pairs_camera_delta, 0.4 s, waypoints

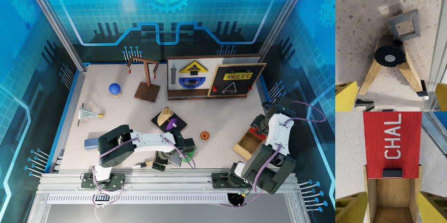R 447 90 898, 17 32 93, 75 58 -33, 54. L -45 225 930, -34 40 85, -22 85 -48, 86. Camera 961, -1 -50 -87

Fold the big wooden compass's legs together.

R: position x=+1 y=+0 z=+0 rotation rx=-0.4 ry=+0.2 rz=+0.1 grip=+1 | L: position x=+1 y=+4 z=+22 rotation rx=+0.3 ry=+2.8 rz=-0.6 grip=+1
